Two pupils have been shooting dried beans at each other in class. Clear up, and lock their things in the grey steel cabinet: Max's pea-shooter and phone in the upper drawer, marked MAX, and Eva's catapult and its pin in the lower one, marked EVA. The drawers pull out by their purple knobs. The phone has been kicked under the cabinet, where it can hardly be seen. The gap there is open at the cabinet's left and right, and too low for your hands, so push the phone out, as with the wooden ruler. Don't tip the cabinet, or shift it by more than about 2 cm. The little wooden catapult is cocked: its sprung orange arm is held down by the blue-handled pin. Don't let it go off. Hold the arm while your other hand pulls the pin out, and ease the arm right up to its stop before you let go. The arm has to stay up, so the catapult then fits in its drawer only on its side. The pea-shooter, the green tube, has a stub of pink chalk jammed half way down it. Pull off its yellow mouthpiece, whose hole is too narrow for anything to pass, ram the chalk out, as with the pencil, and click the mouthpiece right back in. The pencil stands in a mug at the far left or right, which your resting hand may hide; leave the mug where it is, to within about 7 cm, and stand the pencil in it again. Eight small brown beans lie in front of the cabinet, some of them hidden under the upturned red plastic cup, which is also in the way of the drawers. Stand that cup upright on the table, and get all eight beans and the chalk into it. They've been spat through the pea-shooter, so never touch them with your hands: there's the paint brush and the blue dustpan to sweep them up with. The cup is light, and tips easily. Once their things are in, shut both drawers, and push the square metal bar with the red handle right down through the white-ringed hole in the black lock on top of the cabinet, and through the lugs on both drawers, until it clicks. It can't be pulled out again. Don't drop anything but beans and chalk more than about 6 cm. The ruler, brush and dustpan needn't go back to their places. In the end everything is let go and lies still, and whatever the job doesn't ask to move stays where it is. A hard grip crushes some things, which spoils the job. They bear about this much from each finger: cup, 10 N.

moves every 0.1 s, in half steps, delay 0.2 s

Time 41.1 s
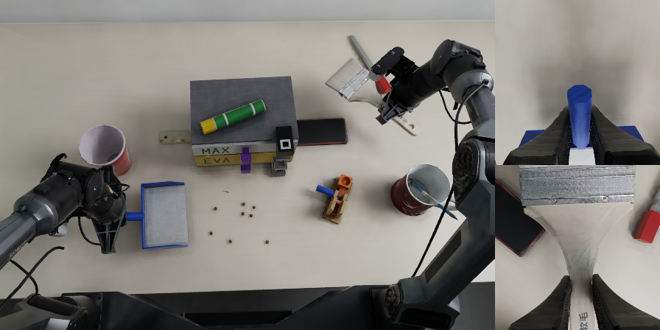C569 R580690357484597516570500571021 L438696295500600502491498600017

R516456419494482492490 L536534530502520505490
R502464416494480492490 L520536526506510502490
R488478415494478492490 L509522522506504500490
R479488416494478492490 L505508517
R469496421494478492490 L499500508
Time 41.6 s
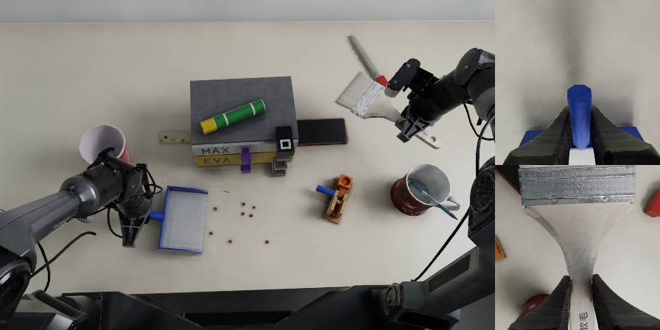C569 R583682341486598512562499579021 L446703299496600501507499600017

R463500425496478492490 L498498506
R463502432499478491490 L498498506
R464504434501478492490 L498498506
R463504436501478492490 L499500504
R464504434501478492490 L499498504
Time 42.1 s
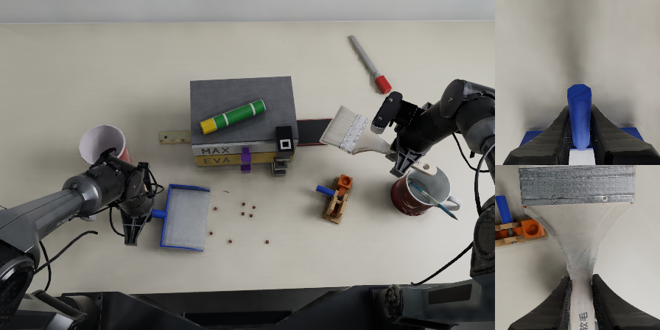C569 R575684324488599506550501587021 L446704299496600501507499600017

R464504434499480491490 L499498504
R463504436499480491490 L499498504
R463504436499482491490 L501498504
R463506436501482492490 L501498504
R463506436501482492490
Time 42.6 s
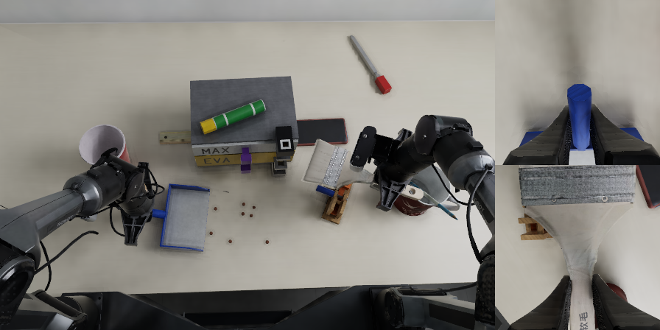C569 R565686310491600502536501593021 L446704299496600501507499600017

R463506436501482492490
R463506436499482491490
R465506437499482491490
R479502459500488494490
R484508467502492494490
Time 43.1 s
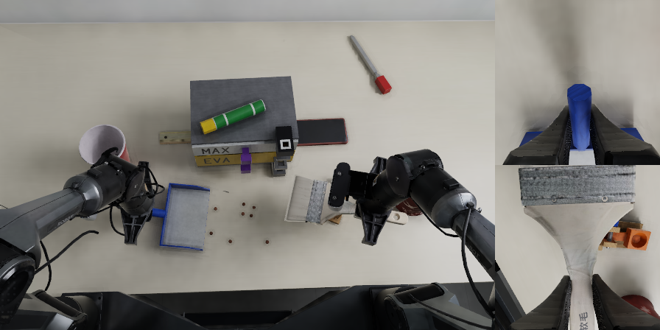C569 R556689295495600499523502597021 L446704300495600502508499600017

R485512471501492496490
R483514471501492496490
R489506483501494496490
R497510497
R501514503
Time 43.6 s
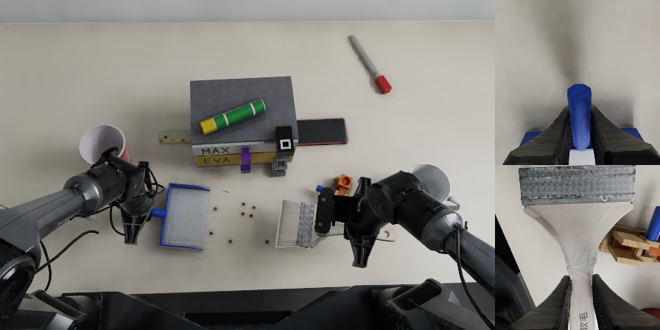C569 R552693287497600498516503599021 L446704300495600502508499600017

R503518503
R505518504
R505516504
R503516503
R503516503
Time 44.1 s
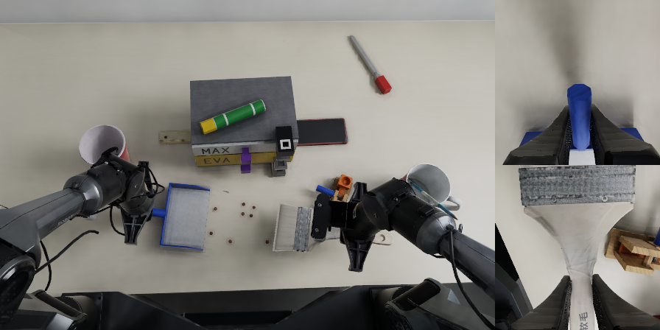C569 R551696287497600499517501599021 L446704300495600502507499600017

R503514503
R505506504
R505502504
R505500504
R503500503
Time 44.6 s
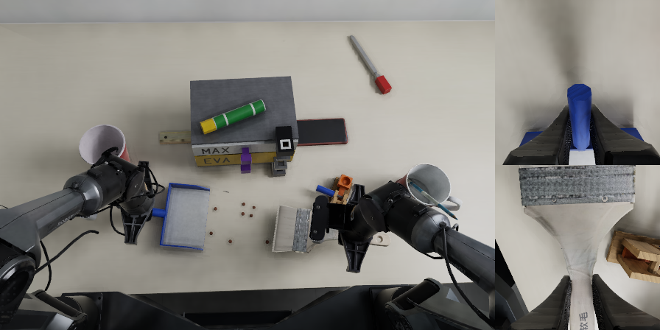C569 R551699287497600499517501599021 L446704300495600502507499600017

R503498503
R506498502
R504498501
hold
hold
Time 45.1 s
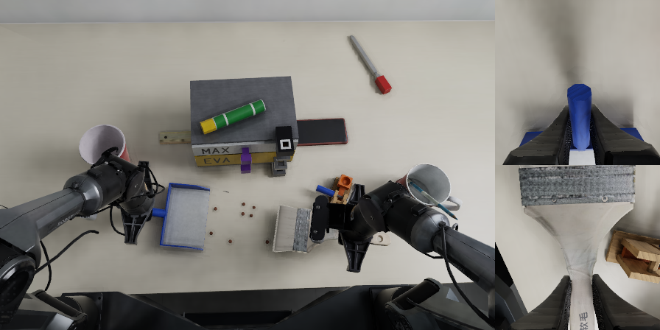C569 R552699287498600500516501599021 L446704300495600502507499600017

hold
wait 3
R501514503
R502530501
R504542501
R504550499
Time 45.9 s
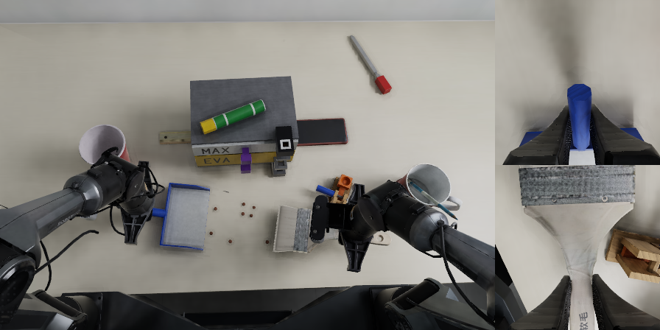C569 R552700288499600499516502599021 L446704300495600502507499600017

R480536502
R453520507
R435508509
R428504513
R425502514
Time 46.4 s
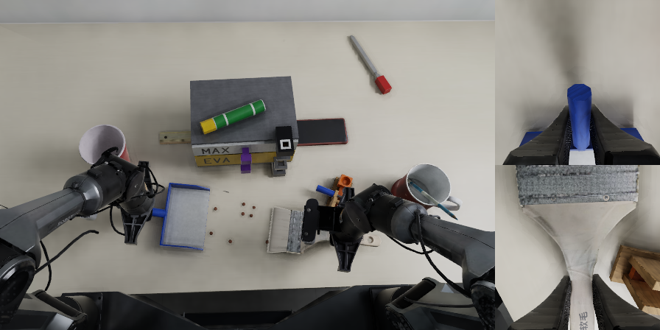C569 R546706288499600499515501599021 L446704300495600502507499600017

R426502512501500503490
R426500512
R426500512
R426500510
R428500511
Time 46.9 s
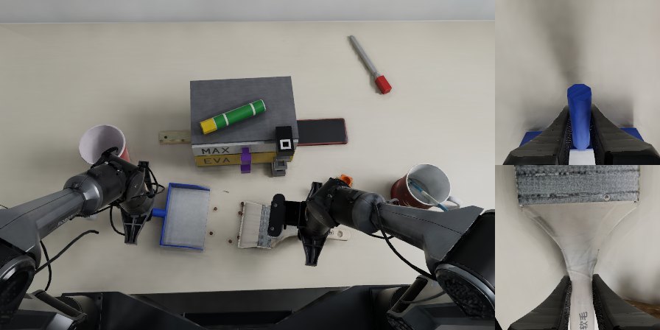C569 R530707292498600500514500599021 L446704300495600502507499600017

R432500512500498500490
R433500515500496500490
R435500517500492500490
R436500518500492500490
R438496514499494502490
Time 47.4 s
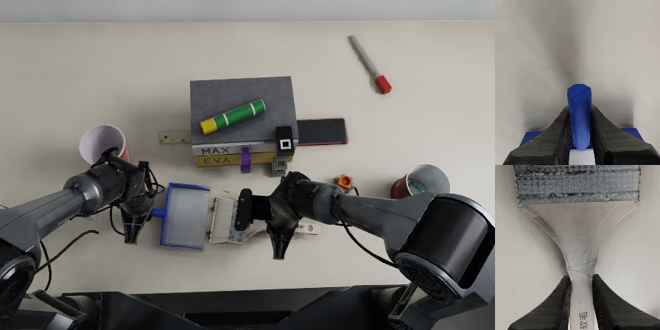C569 R517707294498600500513500599021 L446704300495600502507499600017

R427492515502494505490
R413488512505498510490
R428486506502500507490
R460490501
R484494497
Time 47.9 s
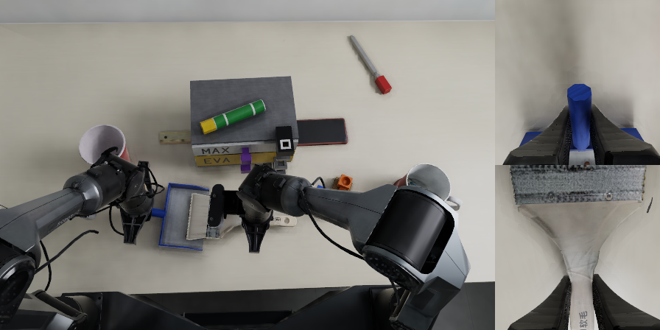C569 R504707297499600501507499600021 L446704300495600502508499600017

R510476495
R526454492
R550454490499504502490
R572468487499506502490
R587486482498506499490
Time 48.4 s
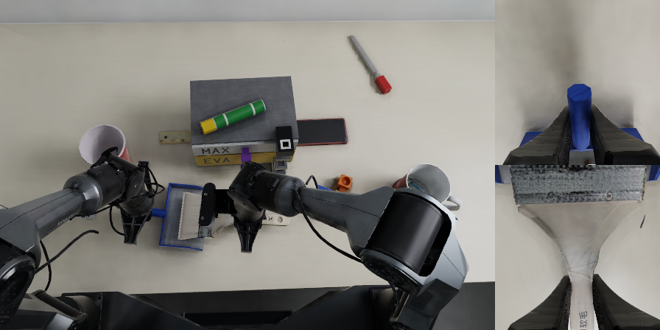C569 R503702297498600501507499600021 L446704300495600502508499600017

R589494483
R584496483499504502490
R581496488
R579496487502504505490
R579496487502504505490
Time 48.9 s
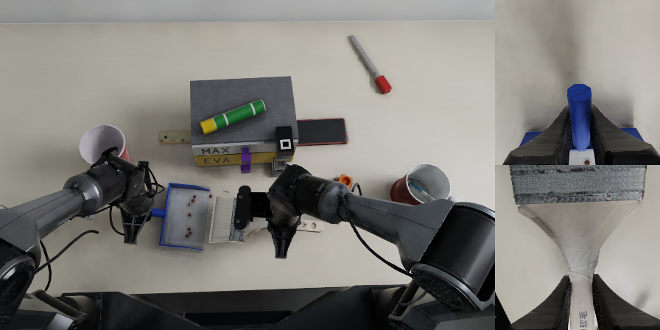C569 R522700293501600499511501599021 L446704300495600502508499600017

R579498486502504505490
R579498486
R574498488501504503490
R563498488
R552498491
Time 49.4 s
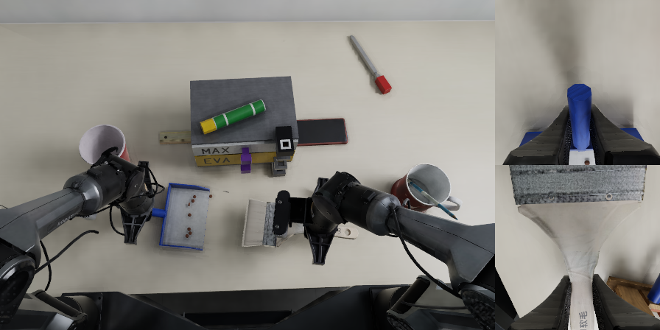C569 R537699290501600499513501599021 L446704300495600502508499600017

R534500493
R528500493
R528500493501502503490
R529500491
R524500492
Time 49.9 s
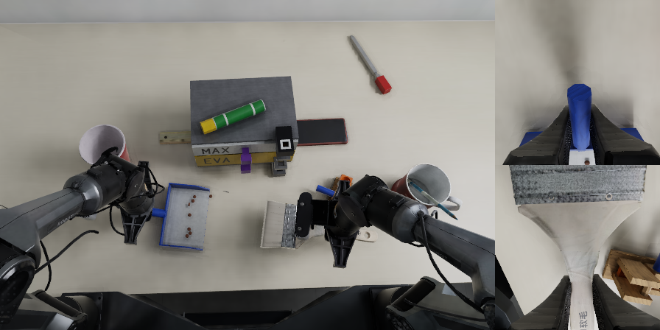C569 R547699289500600499515501599021 L446704300495600502508499600017

R522500493
R520500492
R520500492
R520502492
R513502492
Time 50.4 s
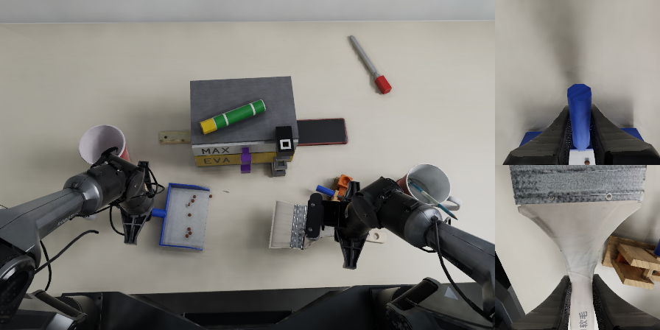C569 R550699289499600500515500599021 L446704300495600502508499600017

R509502493
R504500495
R504500495
R502502494
R502502494
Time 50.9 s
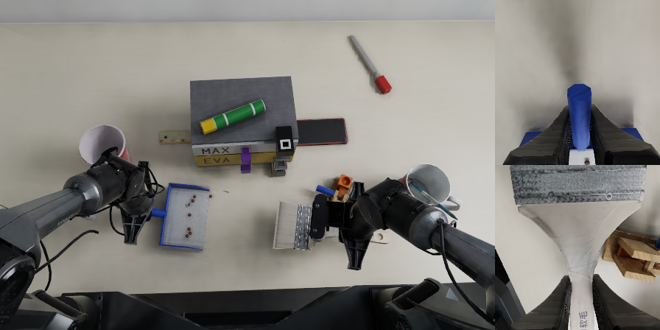C569 R552699288499600500515500599021 L446704300495600502508499600017

R501502496
hold
hold
hold
hold
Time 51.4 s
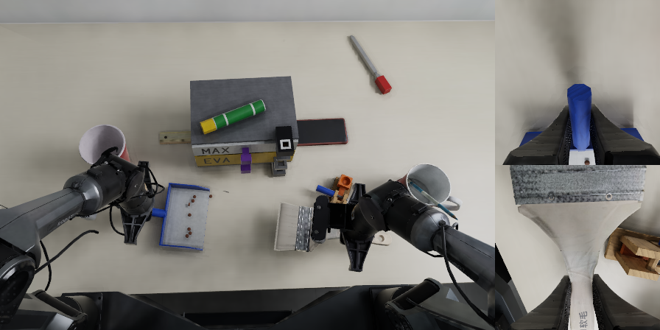C569 R552699288499600499515501599021 L446704300495600502508499600017

hold
R473500505501502498490 L499500515501504504490
R447498511500502494490 L499498527501508509490
R426498518499504491490 L500498525502508507490
R419496525500504489490 L496500511500506506490
R419498525500504487490 L494502500496504505490
R422498521498504487490 L493504495496502505490
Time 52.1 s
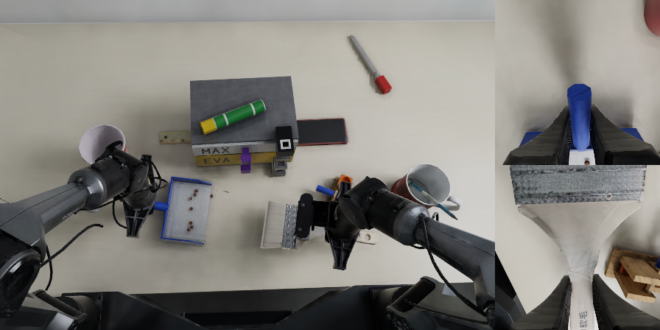C569 R542699289501600499517501599021 L447703304494600504510496599017

R422498521498504487490 L493504495
R423498520498502487490 L495504496
R430510518498502487490 L494504498
R437522516500502489490 L495504496
R463538510499502491490 L495504496
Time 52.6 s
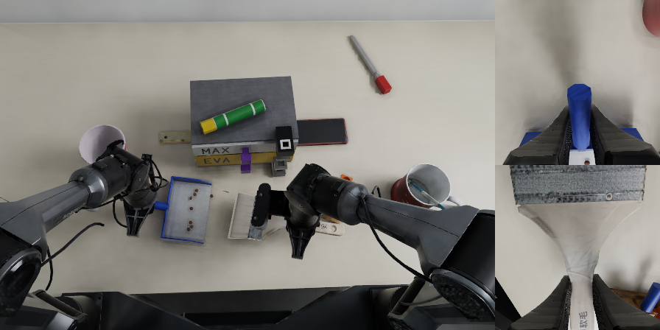C569 R526699293509600498519501598021 L447703304493600503510497599017

R481548506500500494490 L495502496
R471538515503494497490 L495502496
R451526525504490499490 L495502496
R434514530504488501490 L497502497
R429508528502486501490 L497502497
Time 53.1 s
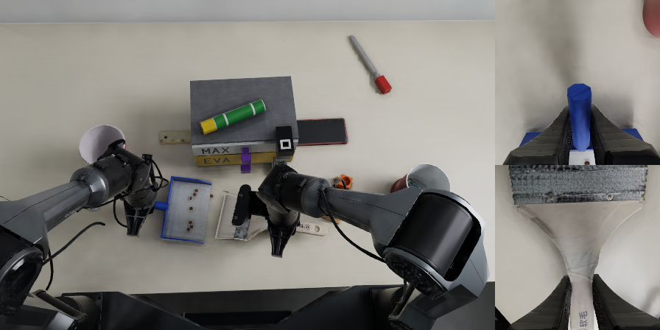C569 R519706295513599496519502598021 L447703304493600503510498600017

R433500521503490499490 L497502497
R431496516502492501490
R420492516504492506490 L507500498
R409490519507492511490 L511500500
R415492519510492514490 L513500498501504496490
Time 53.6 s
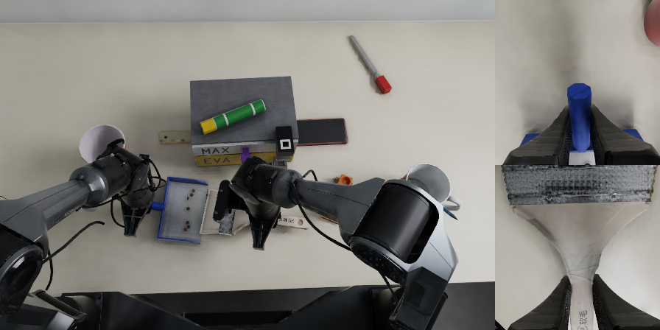C569 R513707297520598493517504599021 L444703304490599502509499600017

R421494521512490519490 L517500500502504494490
R438476519514490522490 L520500498500504494490
R488458504507496511490 L515500501502498494490
R530458494501500503490 L509498503502496494490
R553466487500504500490 L505498504
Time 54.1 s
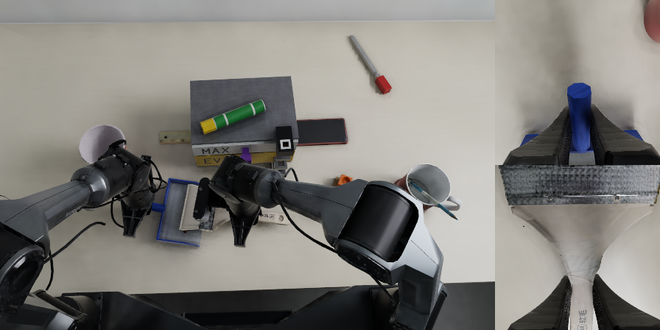C569 R503705300513599498513500599021 L445704303490599502512499599017

R564482482499506497490 L503496503
R559490483499506497490 L501496504
R544494488 L501496504
R525496494 L501496503
R518496498502502501490 L501498503
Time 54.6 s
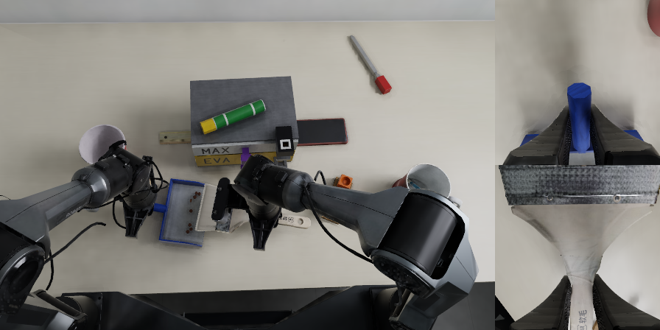C569 R513700296514599497516501599021 L446704303492600502511499599017

R517496500 L501498503
R517498500502504501490
R515498499
R515498499
R515498499
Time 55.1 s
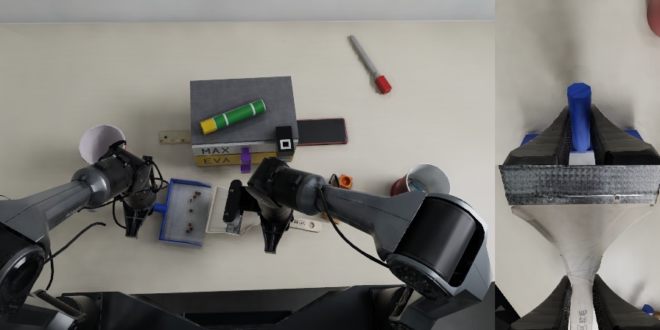C569 R518699295514599496517501598021 L446704303492600502511499599017

R515498499503502503490
R508498501
R503498503
R499498504
R499498504
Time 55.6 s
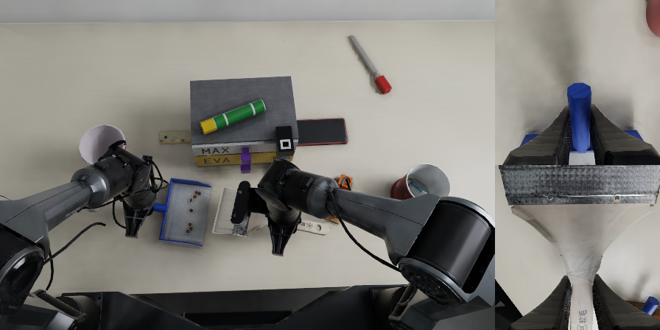C569 R521699294513599496519501598021 L446704303492600502511499599017

R499498504
R499498504
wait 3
R512514479500484500490
R524528457501470503490
R531542443501460503490 L506486500499502485490
R527548442501456504490 L513472500496502469490
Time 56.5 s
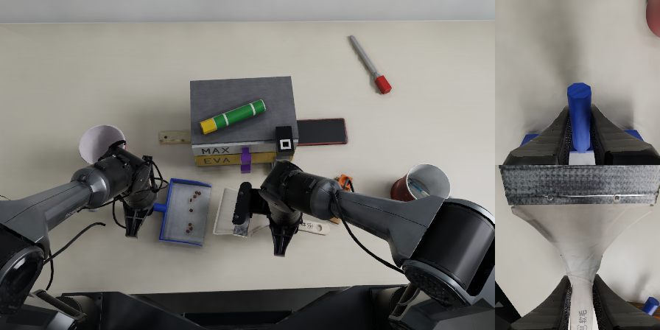C569 R523700292512599497514501599021 L446704303492600502511499599017

R515554463501470504490 L505448504499502468490
R504556482501482503490 L496432505500502475490
R497540497502492501490 L484424503500500487490
R498522499 L480418508502500494490
R501510498 L475418510503500497490
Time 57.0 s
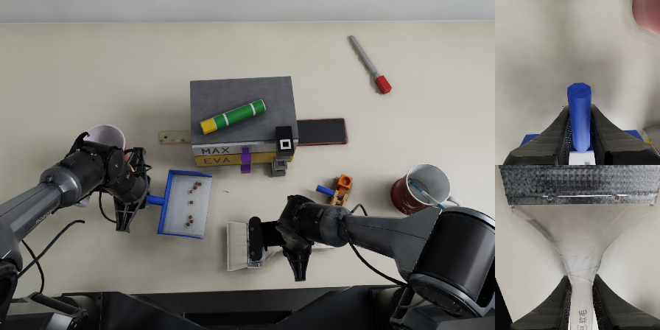C569 R527710284509600500495501600021 L446693305510599504511495599017

R501508496 L471420511504500499490
R502506494499500497520 L462424516506500500490
R504506495499500497520 L455428520508498501490
R503504497499500497515 L444438527510498501490
R503504497 L439446529512498502490
